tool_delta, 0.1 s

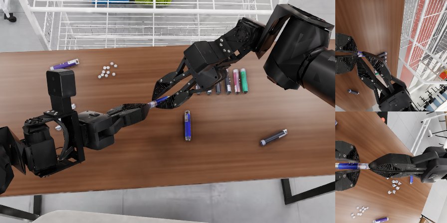R 18 775 305, -66 69 -28, -51 -15 85, 13. L -14 763 284, 69 51 51, 71 -60 -36, 2. Camera 901, 5 94 34, 100 -5 0

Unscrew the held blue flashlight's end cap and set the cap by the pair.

R500500500500500500487 L500501501500500447498
